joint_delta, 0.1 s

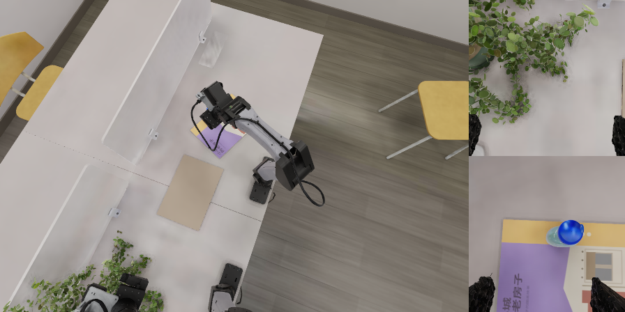R joints -28 72 59 -46 -3 -4, 282 -370 171, 48 -21 -85, -40 -92 0, 68. L joints 12 76 98 -85 6 10, 271 271 308, 46 0 -89, 0 -100 0, 94. Camera 47 9 1059, 10 -27 -96, -94 -35 0

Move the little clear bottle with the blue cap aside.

R484512477560513521499
